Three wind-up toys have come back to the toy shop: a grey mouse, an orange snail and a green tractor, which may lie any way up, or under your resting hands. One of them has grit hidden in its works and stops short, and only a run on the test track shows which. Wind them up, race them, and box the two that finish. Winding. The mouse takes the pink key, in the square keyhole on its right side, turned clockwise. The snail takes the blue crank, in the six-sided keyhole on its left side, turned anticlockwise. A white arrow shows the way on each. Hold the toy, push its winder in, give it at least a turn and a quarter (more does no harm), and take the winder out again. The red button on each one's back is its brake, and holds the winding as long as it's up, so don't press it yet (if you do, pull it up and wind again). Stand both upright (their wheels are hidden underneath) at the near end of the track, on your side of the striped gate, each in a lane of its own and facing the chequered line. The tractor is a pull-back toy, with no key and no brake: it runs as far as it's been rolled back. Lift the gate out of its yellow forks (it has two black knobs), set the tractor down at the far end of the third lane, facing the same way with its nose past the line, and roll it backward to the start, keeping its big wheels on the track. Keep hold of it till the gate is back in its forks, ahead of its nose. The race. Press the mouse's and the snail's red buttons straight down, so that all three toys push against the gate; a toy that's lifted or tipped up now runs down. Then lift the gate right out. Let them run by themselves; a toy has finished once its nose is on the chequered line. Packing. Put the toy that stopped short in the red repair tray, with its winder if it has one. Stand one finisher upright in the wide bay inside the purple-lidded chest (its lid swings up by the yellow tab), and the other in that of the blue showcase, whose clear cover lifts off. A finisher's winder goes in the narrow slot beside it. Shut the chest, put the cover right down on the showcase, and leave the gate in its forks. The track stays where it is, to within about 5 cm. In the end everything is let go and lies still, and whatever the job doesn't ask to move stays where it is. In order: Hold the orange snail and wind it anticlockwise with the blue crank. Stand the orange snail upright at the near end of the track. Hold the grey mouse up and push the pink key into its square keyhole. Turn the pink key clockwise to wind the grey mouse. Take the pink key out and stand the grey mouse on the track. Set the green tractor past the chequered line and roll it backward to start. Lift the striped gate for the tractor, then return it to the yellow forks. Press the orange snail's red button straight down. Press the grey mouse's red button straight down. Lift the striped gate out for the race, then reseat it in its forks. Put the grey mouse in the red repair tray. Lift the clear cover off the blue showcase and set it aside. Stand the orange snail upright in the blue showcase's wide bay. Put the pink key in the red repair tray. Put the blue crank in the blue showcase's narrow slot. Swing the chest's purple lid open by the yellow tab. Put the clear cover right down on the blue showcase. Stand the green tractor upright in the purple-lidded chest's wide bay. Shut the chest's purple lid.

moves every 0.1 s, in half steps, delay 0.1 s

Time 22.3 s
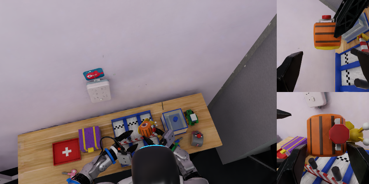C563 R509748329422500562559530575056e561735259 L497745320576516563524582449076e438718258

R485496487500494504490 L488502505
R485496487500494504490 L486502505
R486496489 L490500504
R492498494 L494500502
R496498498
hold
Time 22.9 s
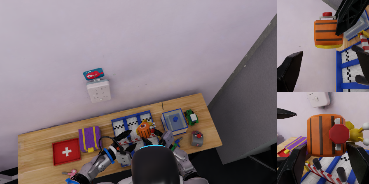C563 R507748328420499560557531576056e561735258 L495745321575517564524583449076e438718258

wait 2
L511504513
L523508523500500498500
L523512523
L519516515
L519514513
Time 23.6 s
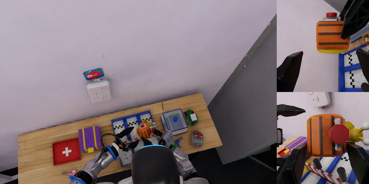C563 R507748328420499560557531576056e561735258 L498745325575515564526583450076e440720260

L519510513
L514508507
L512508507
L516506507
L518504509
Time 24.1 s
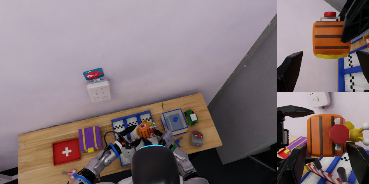C563 R507748328420499560557531576056e561735258 L501747327575516564525583450076e442723262

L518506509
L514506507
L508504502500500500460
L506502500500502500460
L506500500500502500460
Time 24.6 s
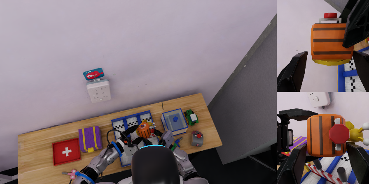C563 R507748328420499560557531576056e561735258 L503747329575516564525582449056e444724264

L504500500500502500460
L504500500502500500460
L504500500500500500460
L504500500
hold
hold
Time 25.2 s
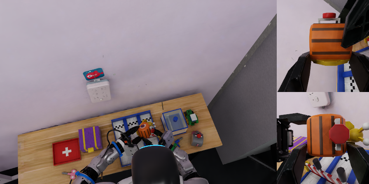C563 R507748328420499560557531576056e561735258 L503748329575516564525582449050e444724264

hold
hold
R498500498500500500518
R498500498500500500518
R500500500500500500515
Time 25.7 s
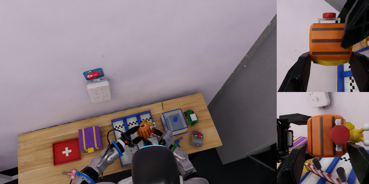C563 R507747328420498560557531576064e560735258 L503748329575517564525582449050e444724264

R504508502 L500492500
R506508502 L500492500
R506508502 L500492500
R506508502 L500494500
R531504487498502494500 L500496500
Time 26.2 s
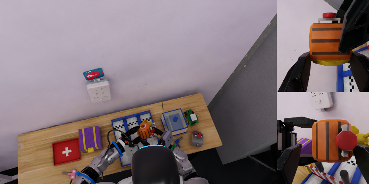C563 R506747327420498560556531577072e561735258 L503748329575517564525582449050e444724264

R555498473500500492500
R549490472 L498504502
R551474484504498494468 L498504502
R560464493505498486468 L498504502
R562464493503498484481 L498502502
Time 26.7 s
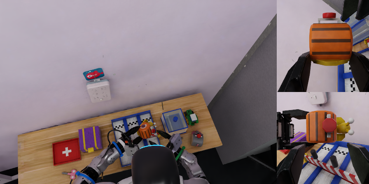C563 R519746324421506560560525576044e568731253 L504747328575516564525582449050e444724264

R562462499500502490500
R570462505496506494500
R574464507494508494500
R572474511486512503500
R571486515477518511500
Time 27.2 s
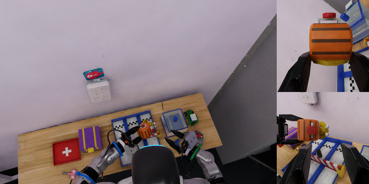C563 R533741324423514563564523573042e577724251 L503748329575517564525582449050e444724264

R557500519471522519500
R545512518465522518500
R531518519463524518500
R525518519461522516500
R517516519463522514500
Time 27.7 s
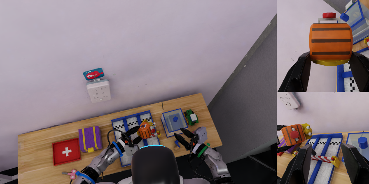C563 R543743328433523571571549551042e580721251 L504748329575517564525582449050e444724264

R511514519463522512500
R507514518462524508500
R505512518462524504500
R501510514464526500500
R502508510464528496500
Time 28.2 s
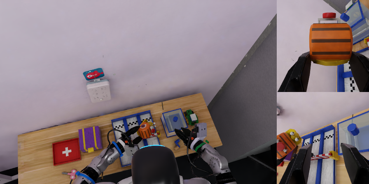C563 R544748332443539573574562525042e580721255 L504747329575517564525582449050e444724264

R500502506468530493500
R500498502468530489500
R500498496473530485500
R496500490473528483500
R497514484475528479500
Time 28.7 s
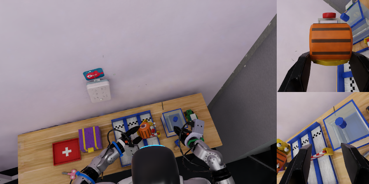C563 R544749332468563571583554489042e578724260 L503747329575517564525582449050e444724264

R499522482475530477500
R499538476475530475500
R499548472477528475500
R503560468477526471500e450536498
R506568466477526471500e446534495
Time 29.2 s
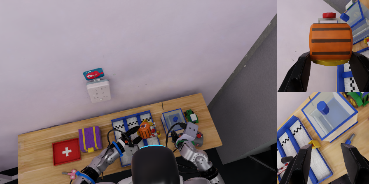C563 R543758326495579561586534463042e571730263 L503747329575517564525582449050e444724264

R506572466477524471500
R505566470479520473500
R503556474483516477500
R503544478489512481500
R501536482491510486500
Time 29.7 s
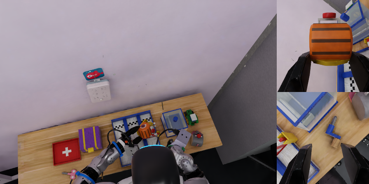C563 R544771320518587547584511447042e562735261 L503747329575517564525582449050e444724264

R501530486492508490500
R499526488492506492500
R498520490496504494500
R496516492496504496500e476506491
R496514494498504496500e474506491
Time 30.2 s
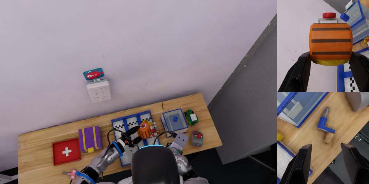C563 R545777317526587541582503442042e558736261 L503747329575517564525582449050e444724264

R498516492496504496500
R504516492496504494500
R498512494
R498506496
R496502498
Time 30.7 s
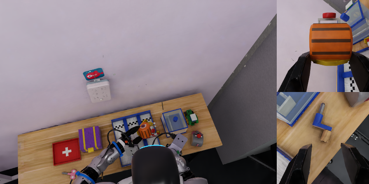C563 R545779316529588538580499440042e555737260 L503747329575517564525582449050e444724264

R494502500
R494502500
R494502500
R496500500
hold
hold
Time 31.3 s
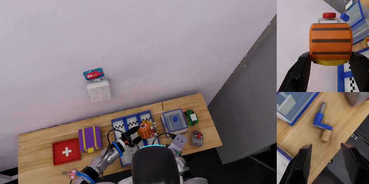C563 R544779315529588538580499440042e555737260 L503747329575517564525582449050e444724264

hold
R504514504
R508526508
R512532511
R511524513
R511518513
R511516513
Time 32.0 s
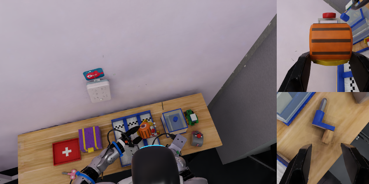C563 R545784316528588538580500441042e555737261 L503747329575517564525582449050e444724264

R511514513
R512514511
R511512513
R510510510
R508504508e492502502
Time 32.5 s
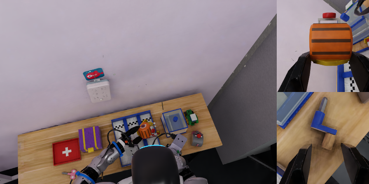C563 R546788318528588538580500441042e555737262 L503747329575517564525582449050e444724264

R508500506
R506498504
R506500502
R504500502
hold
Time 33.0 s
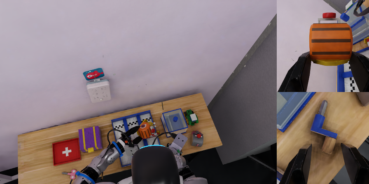C563 R547788319529588538580500440042e554737262 L503747329575517564525582449050e444724264

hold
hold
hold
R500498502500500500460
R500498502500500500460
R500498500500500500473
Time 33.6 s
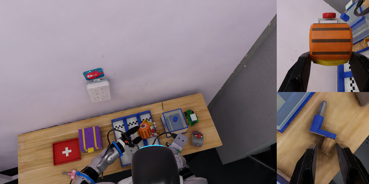C563 R547788319529588538580499440022e554737262 L503747329575517564525582449050e444724264

R498500500502500500484
R498500500502500500484
R500500500500500500484
hold
hold
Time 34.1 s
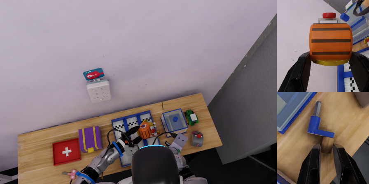C563 R547788319529588538580499440016e554737262 L503747329575517564525582449050e444724264

hold
hold
R500472500 L498500502507506514490
R500442498 L496498504513510529490
R498430498500492500490 L496498504516514539490
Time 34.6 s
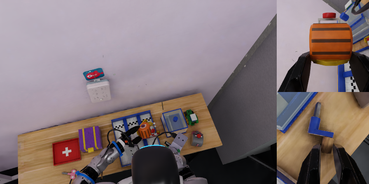C563 R547786319529588538580499440016e554737262 L503747329575519563521584450050e444723265

R498436494500486502490 L496498504518514541490
R492452490502474504490 L496498508518514541490
R487464487502464506490 L494500508518514543490
R483472485502458506490e527490483 L494500506518514541490
R479476485502454508490e527490485 L494502504518512541490
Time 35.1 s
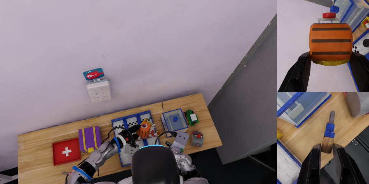C563 R545774317520588543589501455016e559736261 L502747330575534557488591461050e441720268

R481476487502454508490 L494500506518512543490
R482476489502454506490 L492500508518512543490
R480476489502456508490 L490498510518514543490
R481478487502456508490 L490500510518514543490
R480478489502456508490 L490500510520512543490
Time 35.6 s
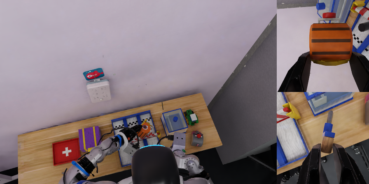C563 R541769315500588548599507488016e567733260 L501746331568549554457587476050e439716272

R480478491500456508490 L490500508520512541490
R480476495500454508490 L488500509520512541490
R480474499502454510490 L485498513520512543490
R482476501502456510490 L487498511518512543490
R484476503502456508490 L487498511520512543490
